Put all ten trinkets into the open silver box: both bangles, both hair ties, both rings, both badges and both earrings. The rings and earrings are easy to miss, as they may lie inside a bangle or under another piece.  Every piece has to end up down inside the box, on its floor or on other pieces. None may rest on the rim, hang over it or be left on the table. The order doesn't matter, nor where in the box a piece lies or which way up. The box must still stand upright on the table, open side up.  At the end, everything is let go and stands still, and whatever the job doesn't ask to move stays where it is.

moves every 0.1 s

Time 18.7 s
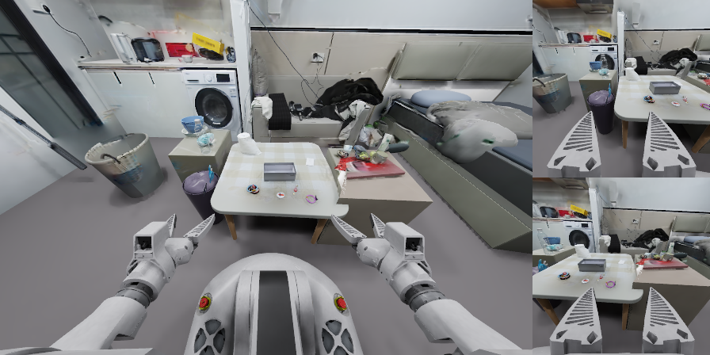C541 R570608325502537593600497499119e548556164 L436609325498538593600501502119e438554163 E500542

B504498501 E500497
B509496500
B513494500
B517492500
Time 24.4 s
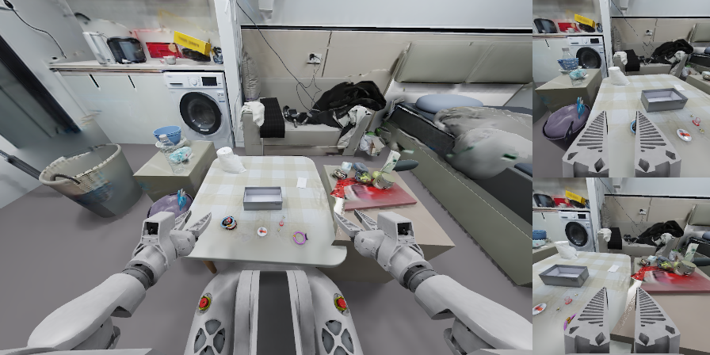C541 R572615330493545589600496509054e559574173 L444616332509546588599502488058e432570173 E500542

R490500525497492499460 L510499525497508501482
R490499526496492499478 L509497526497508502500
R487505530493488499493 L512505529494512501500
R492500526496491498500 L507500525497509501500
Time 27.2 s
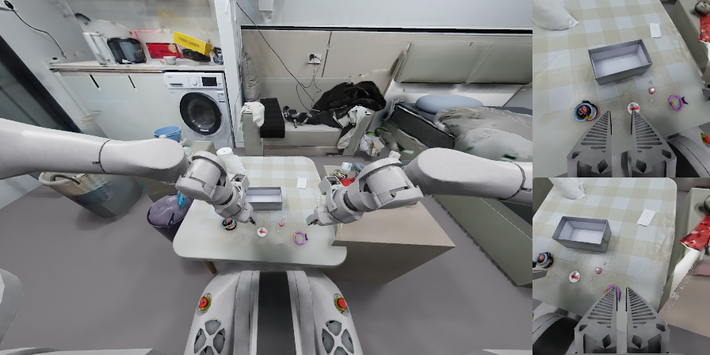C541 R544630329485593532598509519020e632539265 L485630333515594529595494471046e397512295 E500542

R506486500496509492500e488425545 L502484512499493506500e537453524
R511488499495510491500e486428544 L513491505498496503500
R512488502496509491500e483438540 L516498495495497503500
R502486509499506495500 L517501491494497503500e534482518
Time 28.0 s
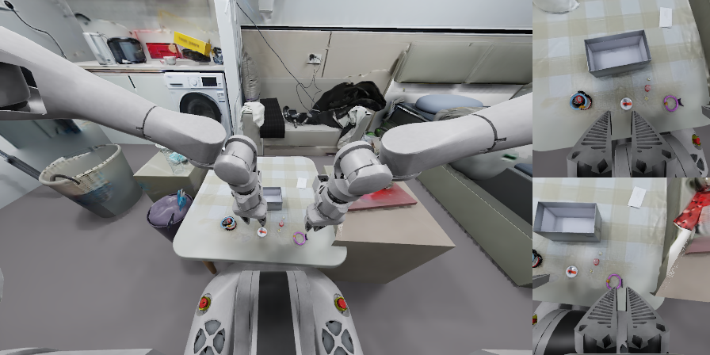C541 R543628321498598519600501503020e622513287 L493628329505598518598498481046e418495307 E500542

R497500498497502499500 L508498500498498502500
R497500498498502499500e488481510 L506499500
R498501497e487477509 L505499499499499501500
R499498502500502499500 L504500498e517485500
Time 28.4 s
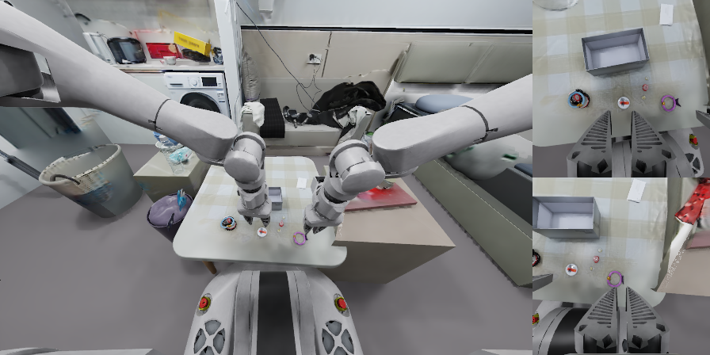C541 R542629320500599516600500501020e619507290 L495628328504599516598499482046e424492308 E500542

R499499500 L504501498498499500500e519483499
R498500500499501500500e490485505 L504498502499499501500
R498500498498502500500e489483506 L504499501
R500498503 L503499499
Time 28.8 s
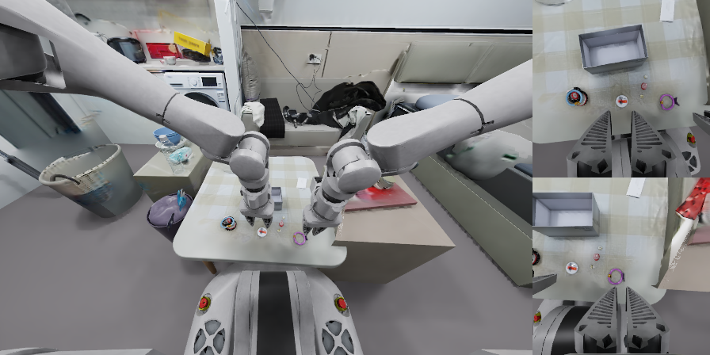C541 R541629318500599513600500500020e615503292 L497628327503599513599500483046e430488308 E500542

R500499503 L501500500
R500500502 Le505496500
Le505496500
L500499502
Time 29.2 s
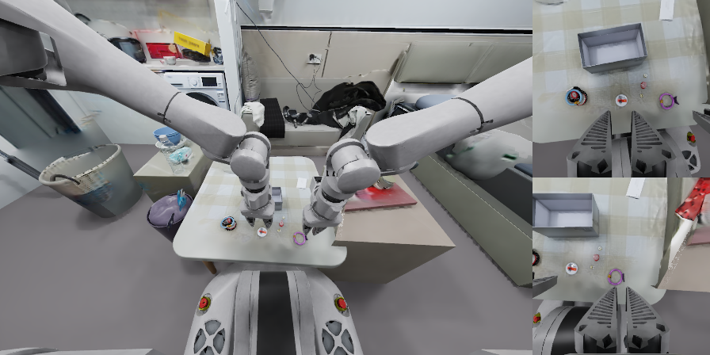C541 R541629318500599513600500499020e615502292 L497628327503599513598500483046e431487308 E500542

L500500502
hold
hold
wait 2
L501510504499499500500
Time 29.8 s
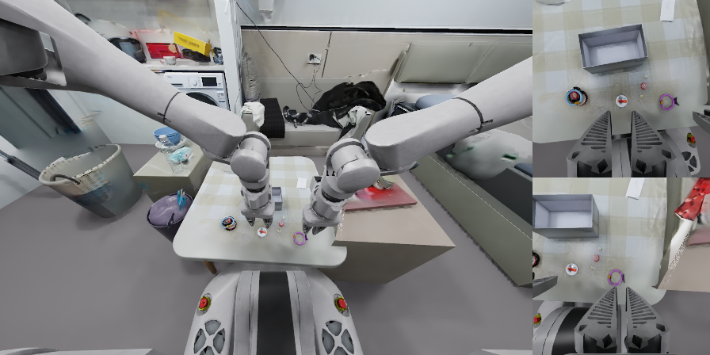C541 R541629319500599513600500499020e615502292 L497629328503599513599500484046e431488308 E500542

L502521507
L502531507
L503535507
L503532506
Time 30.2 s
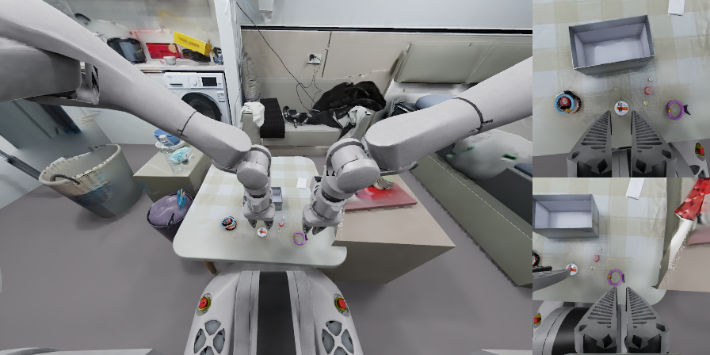C541 R541629319500599513600500499020e615502292 L498640331502599513599500485046e435494313 E500542

L502527503
L501525502
L501519500
L501514499
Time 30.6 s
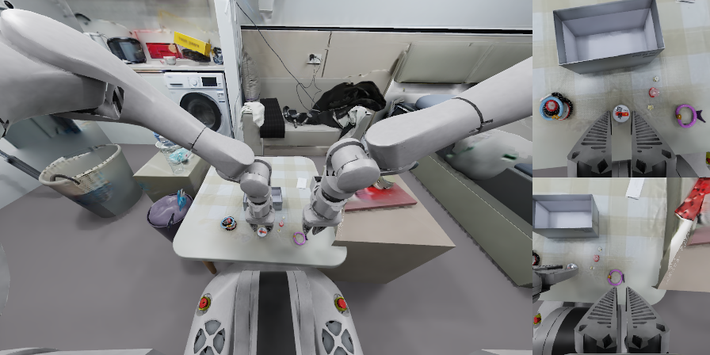C541 R541629319500599513600500499020e615502292 L498648332502599513599500485046e438500315 E500542

L501509500e499510503
L500507500e498508502
L500504500500500500495
L500502500500500500495
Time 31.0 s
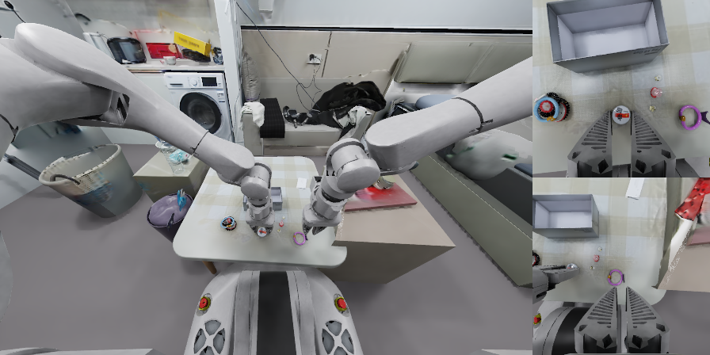C541 R541629319500599513600500499020e615502292 L498650332502599512599500485043e438503316 E500542

L501501500500500500494
L501501500500500500494
L501500500500500500494
L501500500500500500494
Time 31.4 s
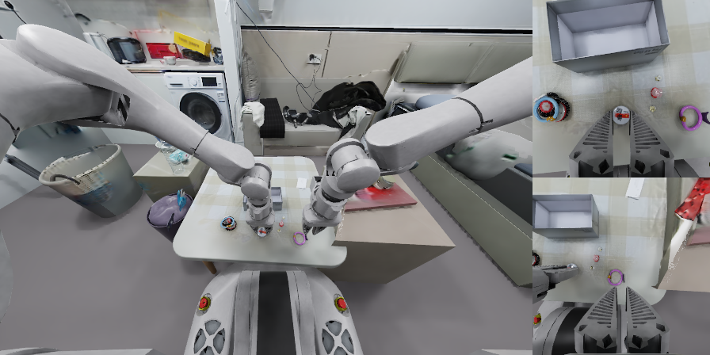C541 R541629319500599513600500499020e615502292 L498650332502599512599500485038e438502316 E500542

L500490499500500500495
L500480497500500500495
L499462496500500500507
L499450494
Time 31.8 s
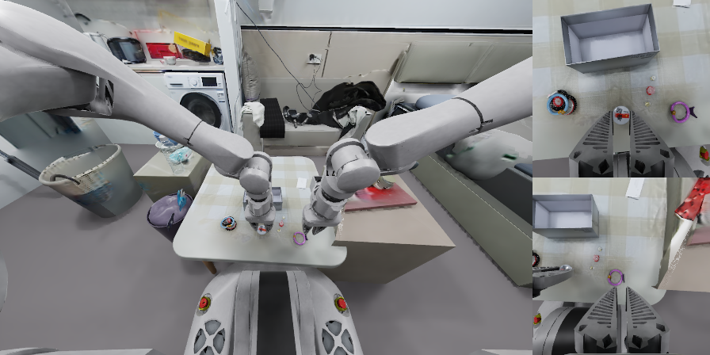C541 R541629319500599513600500499020e615502292 L498640331502599512599500485038e435497313 E500542

L499453496
L499461498
L499478499
L499492500
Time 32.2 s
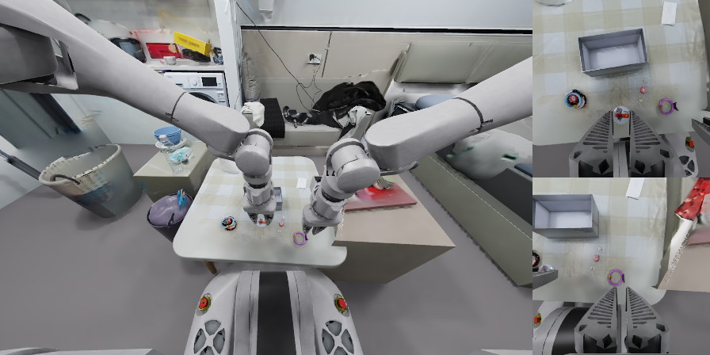C541 R541629319500599513600500499020e615502292 L498628330502599513599500485038e431488309 E500542

L499499498
L499499498
L499499498
L499499498
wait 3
R501510504499498500500 L498500510
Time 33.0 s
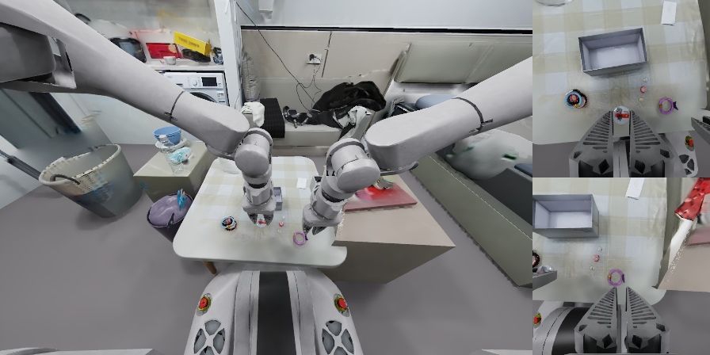C541 R541629319500599513600500499020e614503293 L498628330502599512599500485038e431488309 E500542

R502521507499497500500 L497500520
R503531506499496499500 L496500530
R502534505499496499500 L495500535500499500500
R502533504499496500500 L495501534
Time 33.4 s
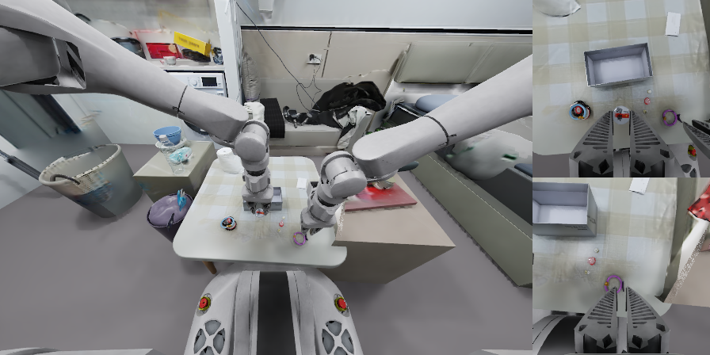C541 R542640324500599514600500503020e612507297 L496627342502599512599500486038e432489309 E500542

R501527501 L496501534
R500521498e492507509 L496501535500499499500
R500518498e492505509 L497500535
R500513500 L497500535
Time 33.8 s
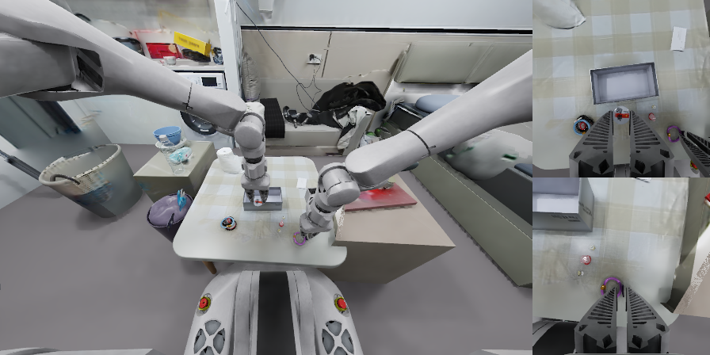C541 R543647324500599513600500505020e610510300 L494627354502599512599499487038e434492311 E500542

R500509500 L497500536501500500500
R500508499 L497501535
R500507499 L497508534500499500500
R499506499 L497514533
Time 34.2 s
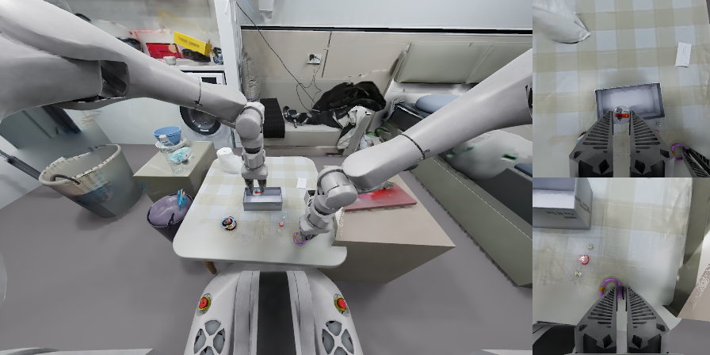C541 R543650324500599513600500505020e609511301 L492628370502599513599500489038e439496314 E500542

R499505499 L498512520
R499503499500499500495 L501522506
R499502500500499500495 L502533501
R499502499500500500494 L501524500
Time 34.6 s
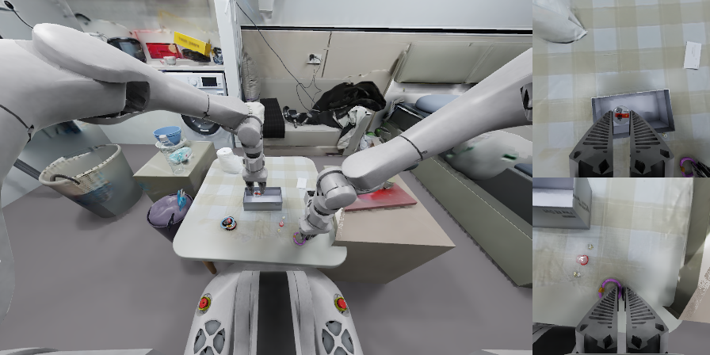C541 R543651325500599513600499505014e609512301 L492636374502599512599500488038e442503317 E500542

R499502499500500500494 L500524499e498519505
R499501498500499500495 L500530501e499524506
R499501499500499500495 L498531499
R500500499500500500495 L500523500
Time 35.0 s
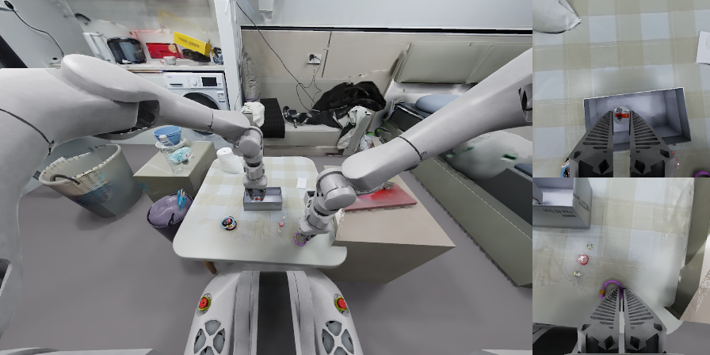C541 R542651324500599513600500505006e609512301 L492645374502599512599500488038e442509318 E500542

R500500499500500500495 L501512501500499500514
R500500499500500500495 L500505500500500500509
R500490499500500500495 L500489501
R500480498500500500507 L500477501
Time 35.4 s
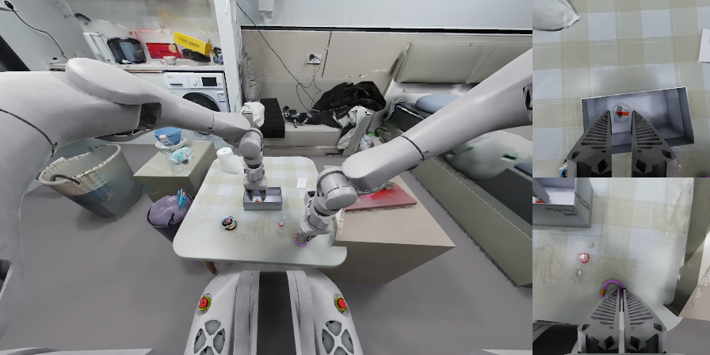C541 R542649323500599513600500505006e610510300 L492645373502599512599500488047e442509318 E500542

R500462497 L500460502
R501449496 L500449502e486474491
R500454500 L491460492501495500517e476476489
R499464502 L481479480501490500517
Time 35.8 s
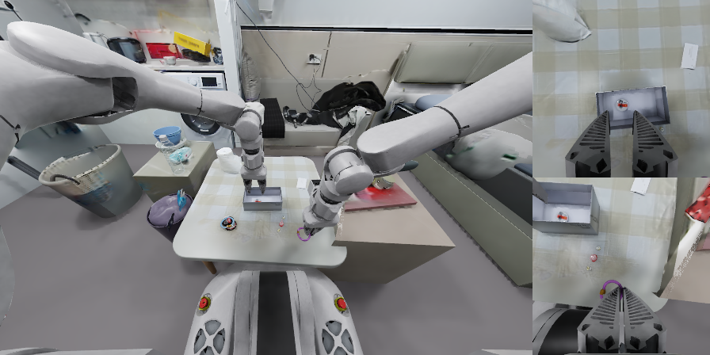C541 R543633321500599512600500505006e613502294 L490630370501599512600500492058e436500315 E500542

R500476501 L481489483501490500509
R500487501 L481494483501490500500
R500495501 L477499478501488500500
R500498501e496492501 L476500475501487499500e474488485
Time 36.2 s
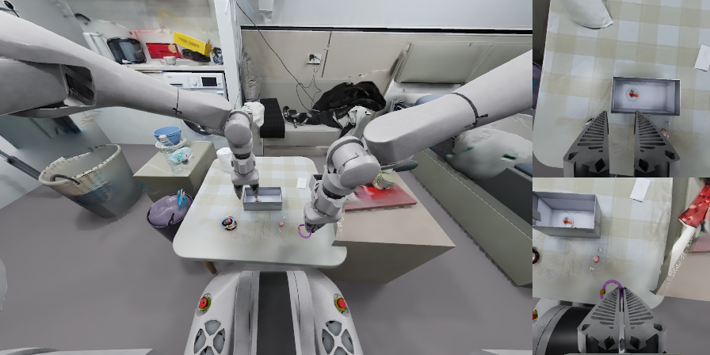C541 R542629321500599513600500505006e614499292 L481629361499599512600500507062e425496310 E500542

R500498501e495491501 L476499475500487499500e473491484
R501498502 L478497476501488499500
L477499475501487500500
L477500476501488500500
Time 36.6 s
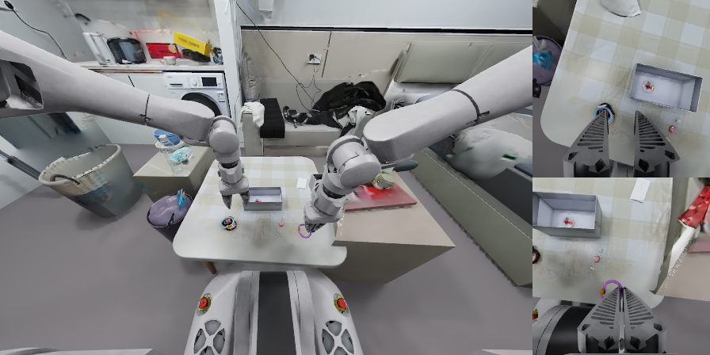C541 R543629321500599513600499505006e613498292 L472629350497599512597500524062e414495304 E500542

L481499480501490500500
L484499484500491500500
L487499489501493500500
L489500490501494500500
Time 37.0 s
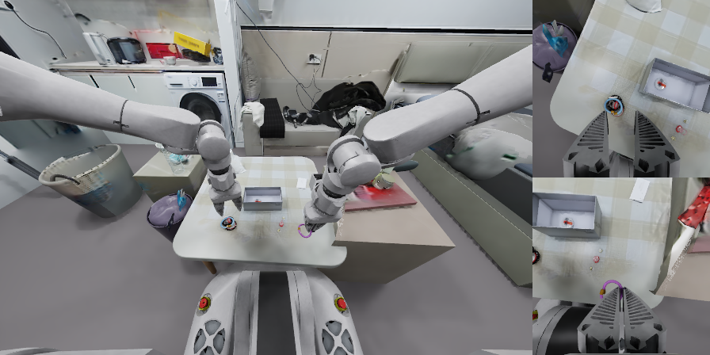C541 R543629321500599513600500505006e613497292 L466629343496599512594500535062e407495299 E500542

L491500493501495500500
L492500496501496500500
L494500497e498495496
L495500498500498500500e499495497
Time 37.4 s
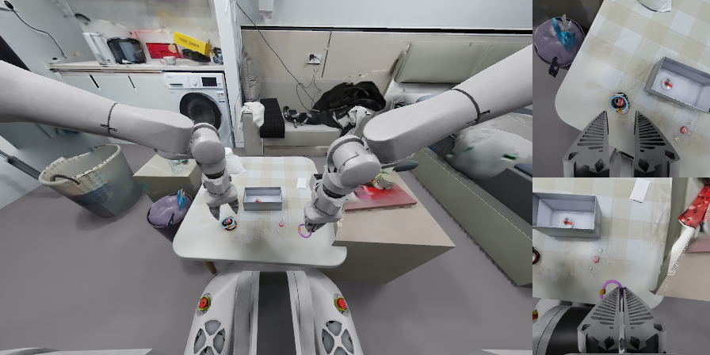C541 R543629321500599513600500505006e613497292 L463629340495599511592500539062e405495297 E500542

Re497496501 L497498499501498500500
Re497496501 L497499498501497500500
L495500498
L495500499
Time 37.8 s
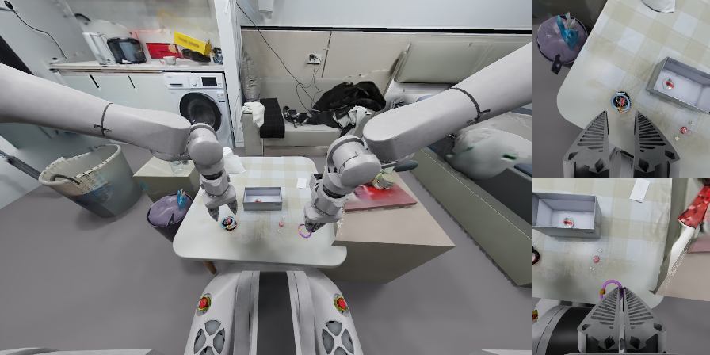C541 R543629321500599513600500505006e612496292 L462629338495599511591500541062e404494296 E500542

L496500500500498500500
L498500501
hold
hold
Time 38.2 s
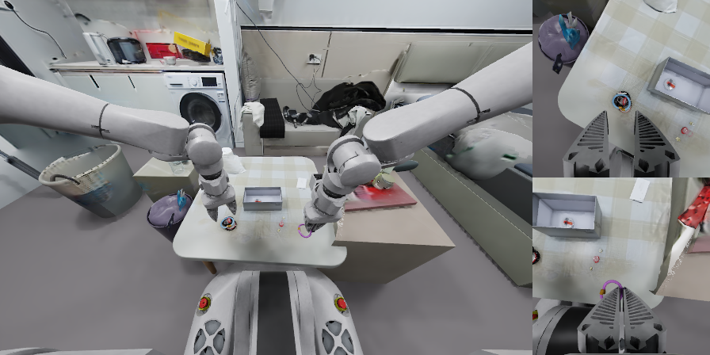C541 R543629321500599513600500505006e612496292 L462629338495599511591500542062e403494296 E500542

hold
hold
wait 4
R494500507500498500500 L499510503
R488500514500497500500 L498520506
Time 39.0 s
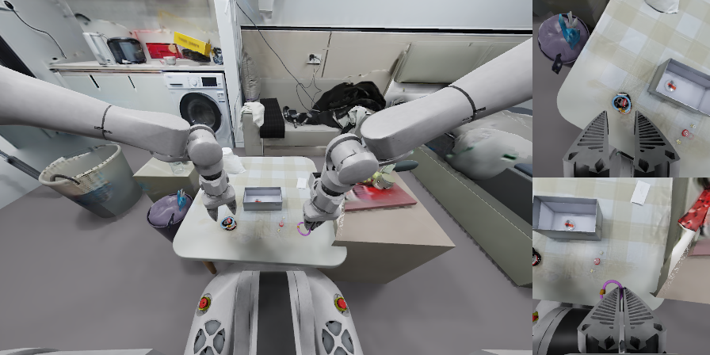C541 R541628324500599514600500506006e610496294 L461631339495599511590500543062e404496297 E500542

R481501519499495500500 L497528508
R478502523499493500500 L497531508501500501500
R479503523499493499500 L498530506
R479503522499493499500 L499524503
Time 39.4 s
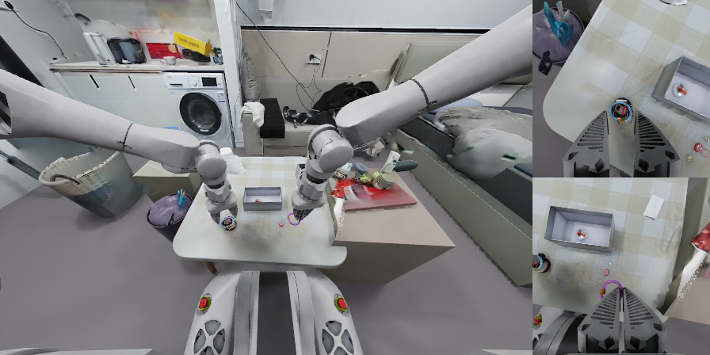C541 R533628335499599514599499514006e603497301 L460641343494599512590500543062e407501302 E500541

R477503523499493500500e481515518 L499518501
R477503523499493500500e482517518 L499515501
R479504524499493499500 L499512501
R479503525499493499500 L499509501
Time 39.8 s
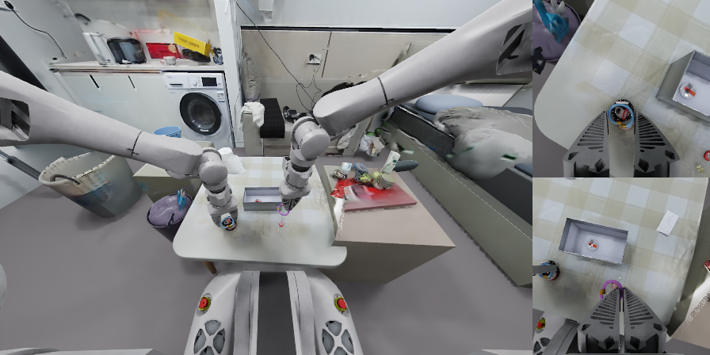C541 R524627346497599513597500523006e594502308 L460647343494599512590500543062e408504304 E500541

R477503525499492500500 L500507501
R477503525499492499500 L500506501
R477503524499493499500 L500505501
R476503524500493500500e475523513 L500504501
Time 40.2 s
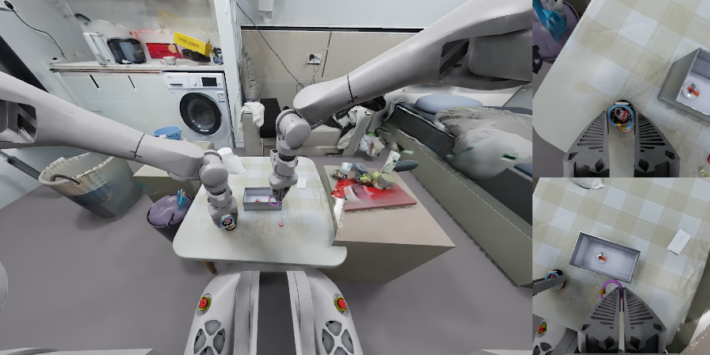C541 R514627358496599513595500532006e583506313 L460648343494599512590500543062e409505305 E500541

R477503525500492500500e475527512 L500503501500501500495
R480506524499493499500 L500502501500501500495
R478505523499493499500 L500502500500501499494
R476506523499492499500 L500501500500501499494
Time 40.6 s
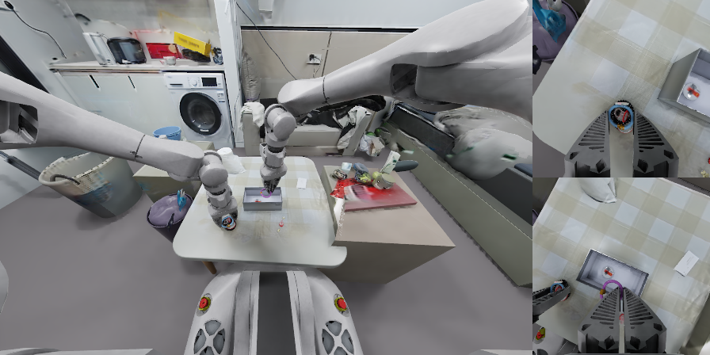C541 R506627370495599513591499540006e572515317 L460649344495599512590500543056e409505305 E500541

R476509523499492499500 L500501500500501500494
R479510518499494500500e460535502 L500501499500500500494
R487523507499496500500e475534500 L500501499500500500495
R497538498 L500501500500500500495
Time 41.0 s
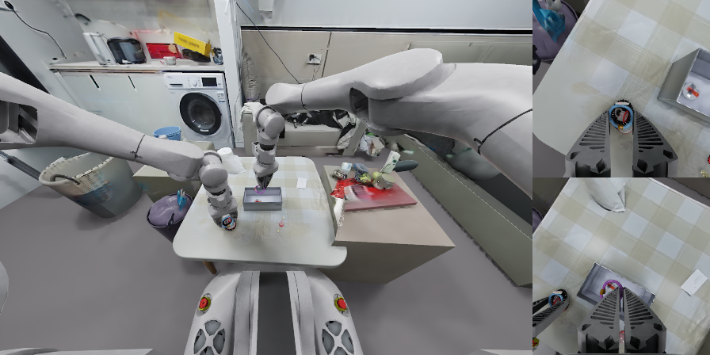C541 R499632378494599513588499547006e560526318 L460649344495599512590499543054e409505305 E500541

R499528495 L500501500500500500507
R499527496
R501533499
R501532497 L500494498500501500500
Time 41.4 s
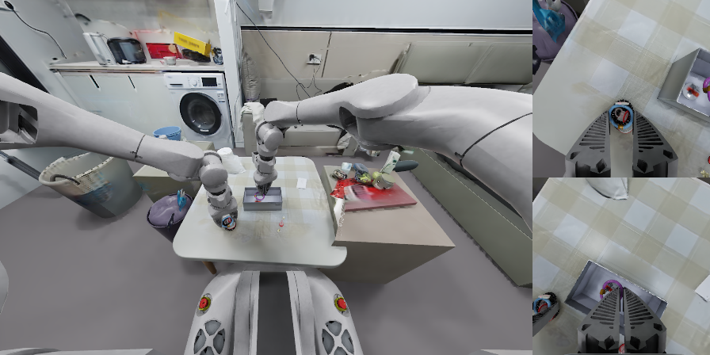C541 R499643377494599512588499547006e557533318 L460649343495599512590500543053e409504304 E500541

R501525496 L500486498500502500500
R501513497499500499514 L501476497500508500500
R501505498499500499509 L503470497500513500494
R501490497 L503466498501516500495
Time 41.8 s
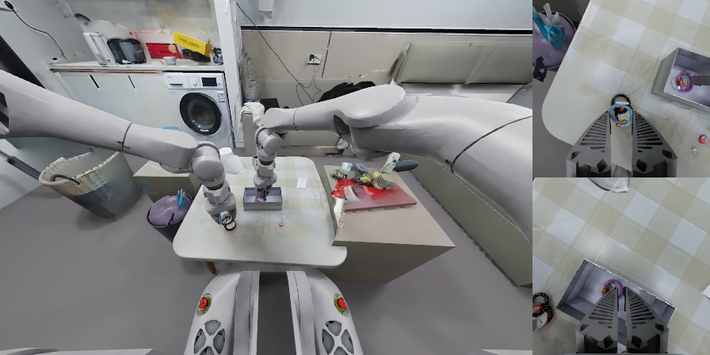C541 R499646377494599512588499547015e556535317 L460640341496599512595500531050e406499301 E500541

R501478497 L502464499501516500494
R502467499 L501472500501512500495
R502463499 L501481501501508500495e504479492
R503461499 L500486499500506500507e508479495
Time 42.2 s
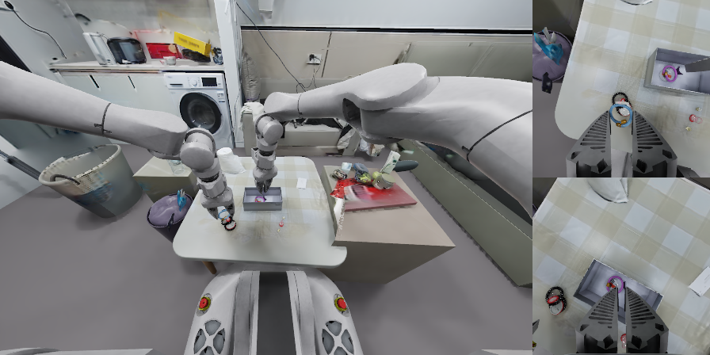C541 R499634376494599511589500546015e559529318 L460631340498599513599500517050e405492296 E500541

R502476500 L502488502501504500500
R507489487501502500505e525490501 L501494503
R512495471500504500505e541486500 L501499500
R516494468500505500500 Le509490501
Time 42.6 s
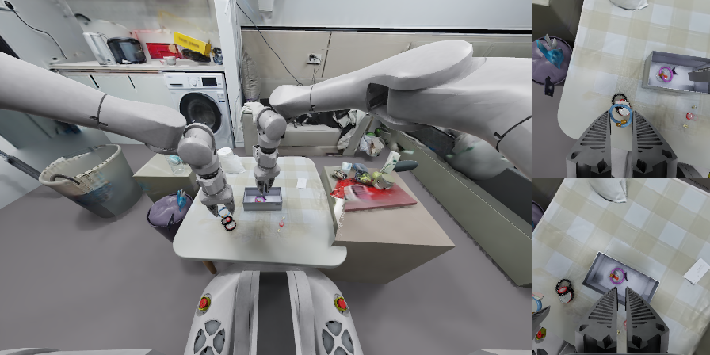C541 R501629368495599511590500544018e569523318 L461629340498599513599500515050e406489295 E500541

R517496470500505500500 Le510488501
R516498469501505500500 L501497504
R516499468501506500500
R510499480500504500500e515482495
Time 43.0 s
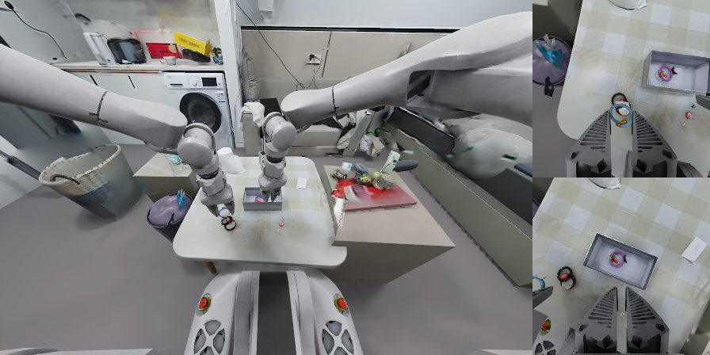C541 R507629355496599512593500537018e581517316 L461629341498599514599500514050e408487295 E500541

R510499480500503500500e512481495
R510497473501503500500 Le507492501
R513498467501505500500 Le507492501
R510499480500503500500 L500498501
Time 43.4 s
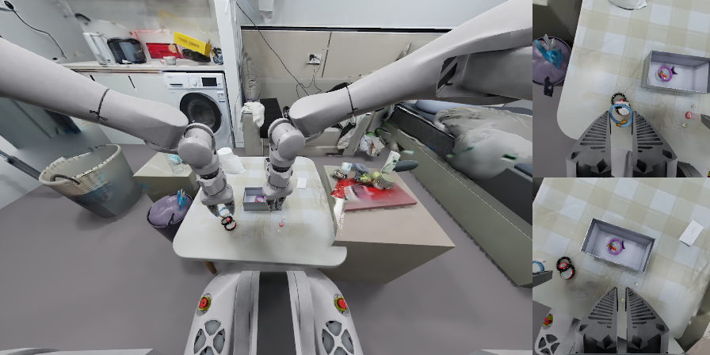C541 R510629345496599512595500532018e587511313 L461629341498599514599500514050e410485296 E500541

R509499481500503500500
R511500477500503499500e508485494
R510500476500503499500e507484494
R506498483501502500500
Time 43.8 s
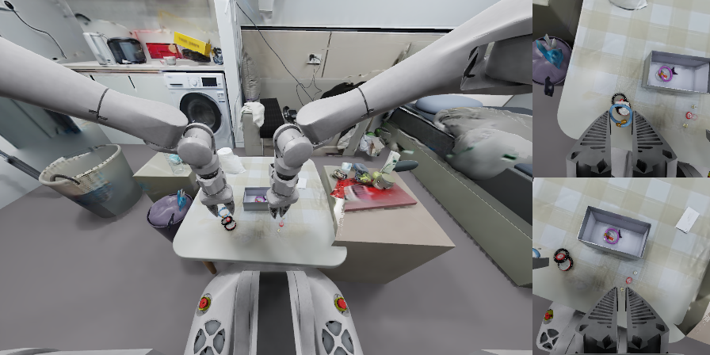C541 R514629336497599512596499528018e591507311 L461629341498599514599500514050e410485296 E500541

R506499485500502500500
R506499488
R505500491500502500500
R505500492e501491497
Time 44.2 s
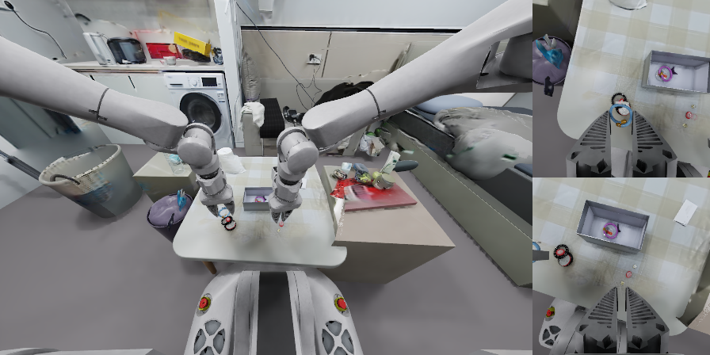C541 R516629332497599512597500525018e593506310 L461629341498599514599500514050e410485296 E500541

R504500493e499490498
R501498495
R501500494
R502500494500501500500
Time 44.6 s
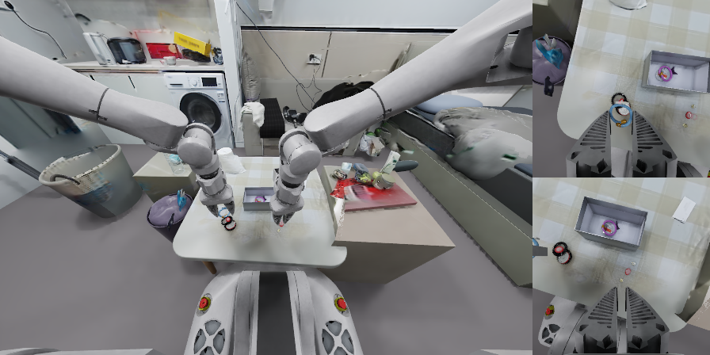C541 R516629330497599512597500524018e593503309 L461629341498599514599500514050e410485296 E500541

R502500494
R502500496
R502500498 Le504497501
R502500499 Le504497501
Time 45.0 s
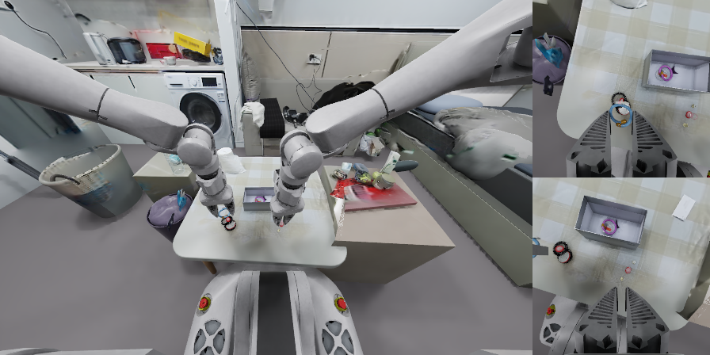C541 R517629329497599512597500524018e593503309 L461629340498599513599500514050e411484296 E500541

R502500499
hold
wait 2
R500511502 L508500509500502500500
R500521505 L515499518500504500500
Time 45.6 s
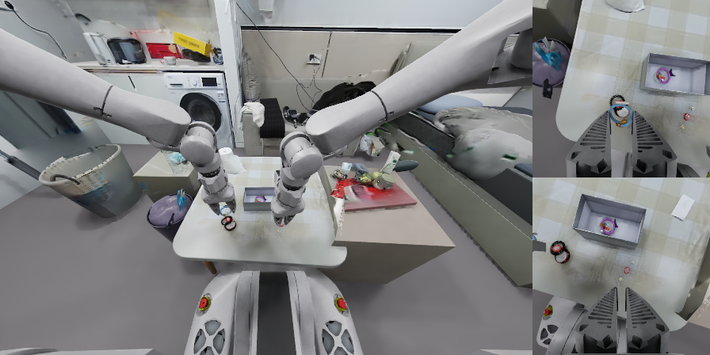C541 R517631329498599513597499524018e593504309 L463628344498599514599500513050e413484297 E500541

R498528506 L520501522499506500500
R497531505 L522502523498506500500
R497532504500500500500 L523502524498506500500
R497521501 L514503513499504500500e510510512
